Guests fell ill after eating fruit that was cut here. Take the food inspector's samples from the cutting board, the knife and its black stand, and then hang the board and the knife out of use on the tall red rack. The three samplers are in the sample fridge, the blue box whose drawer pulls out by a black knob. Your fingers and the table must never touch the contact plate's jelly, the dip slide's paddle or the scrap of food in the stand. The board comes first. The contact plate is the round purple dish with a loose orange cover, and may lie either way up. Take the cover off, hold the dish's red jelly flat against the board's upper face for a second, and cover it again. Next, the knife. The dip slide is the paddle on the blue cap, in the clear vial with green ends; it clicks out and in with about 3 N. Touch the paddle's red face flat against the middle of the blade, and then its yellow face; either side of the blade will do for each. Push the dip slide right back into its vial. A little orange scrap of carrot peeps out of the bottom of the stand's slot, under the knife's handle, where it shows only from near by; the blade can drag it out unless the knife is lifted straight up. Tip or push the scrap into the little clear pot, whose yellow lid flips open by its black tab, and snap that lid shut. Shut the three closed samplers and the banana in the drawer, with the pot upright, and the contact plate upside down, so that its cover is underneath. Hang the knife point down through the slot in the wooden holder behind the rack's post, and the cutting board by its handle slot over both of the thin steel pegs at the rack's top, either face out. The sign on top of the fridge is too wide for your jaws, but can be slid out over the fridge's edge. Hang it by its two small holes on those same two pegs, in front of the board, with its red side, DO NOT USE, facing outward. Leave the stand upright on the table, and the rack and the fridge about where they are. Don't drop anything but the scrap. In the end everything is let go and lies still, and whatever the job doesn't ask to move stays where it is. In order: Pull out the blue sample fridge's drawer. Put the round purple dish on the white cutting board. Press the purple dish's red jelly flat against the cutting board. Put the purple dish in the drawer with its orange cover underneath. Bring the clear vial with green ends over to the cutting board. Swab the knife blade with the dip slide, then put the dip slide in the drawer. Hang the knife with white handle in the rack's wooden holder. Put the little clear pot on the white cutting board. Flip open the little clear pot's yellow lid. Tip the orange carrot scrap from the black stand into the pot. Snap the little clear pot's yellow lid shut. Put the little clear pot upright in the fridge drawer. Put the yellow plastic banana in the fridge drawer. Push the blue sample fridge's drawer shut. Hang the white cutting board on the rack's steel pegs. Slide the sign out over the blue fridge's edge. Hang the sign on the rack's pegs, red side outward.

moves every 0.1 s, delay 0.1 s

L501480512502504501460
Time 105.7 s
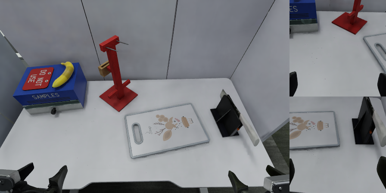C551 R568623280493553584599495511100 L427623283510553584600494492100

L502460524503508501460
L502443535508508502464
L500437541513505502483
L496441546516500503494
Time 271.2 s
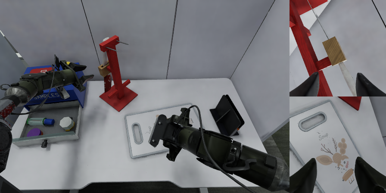C551 R512622312472574561533448579044 L433622380552544573442455568045

L489507488509511523500
L489507488508512523500
L489507487508512523500
L488507487508512522500
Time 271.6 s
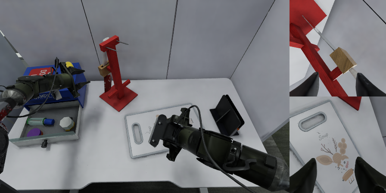C551 R512622312472574561533448579044 L429626376550551570468436570045

L488507487508512522520
L488507488508513522520
L489508487508514522511
L489508487507514522500
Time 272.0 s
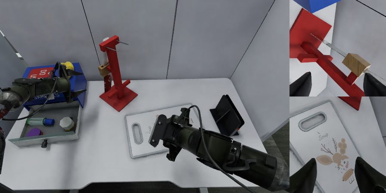C551 R512622312472574561533448579044 L426629372548556567490427568065

L488508487507514522500
L488507488507514521500
L488507488507515521500
L488508488506515521500
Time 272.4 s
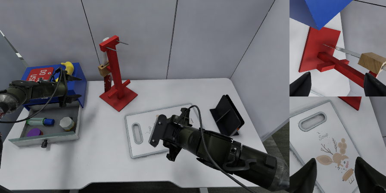C551 R512622312472574561533448579044 L422633367545563563521424561065

L488508487506516521500
L488508487506516521500
L488508487506516520500
L488508488506517520500
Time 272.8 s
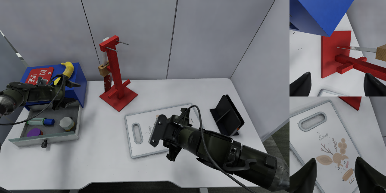C551 R512622312472574561533448579044 L419637363542569559548428551065

L487508488505517520500
L487508488505517520500
L487508487505518519500
L488508487504518519500
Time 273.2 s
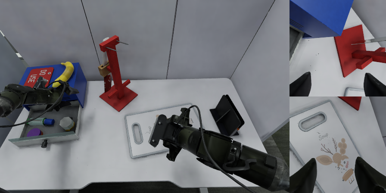C551 R512622312472574561533448579044 L416640359538575554570438536065

L488508488504519518500
L488508488504519518500
L487509488504519518500
L487510487503519517500
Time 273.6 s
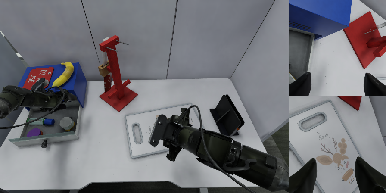C551 R512622312472574561533448579044 L413643355535579550584450520065

L488509487503520517500
L488509488502520517500
L488509488502520516500
L487510488502521516500
